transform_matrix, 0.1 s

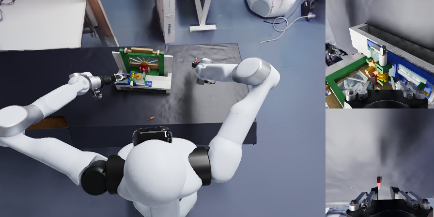R 666 -296 60, 65 -4 -75, 12 99 5, 25. L 552 151 151, 40 -71 -58, 12 67 -74, 34. Camera -28 -21 1167, 34 -2 -94, -9 -100 -1
right matrix: -0.746 0.119 0.655 0.666 0.124 0.992 -0.040 -0.296 -0.654 0.051 -0.755 0.060; gripper: 0.025
left matrix: -0.910 0.120 0.396 0.552 -0.221 0.667 -0.711 0.151 -0.350 -0.735 -0.581 0.151; gripper: 0.034

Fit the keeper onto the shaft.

right matrix: -0.746 0.128 0.654 0.670 0.119 0.991 -0.058 -0.303 -0.655 0.034 -0.755 0.055; gripper: 0.026
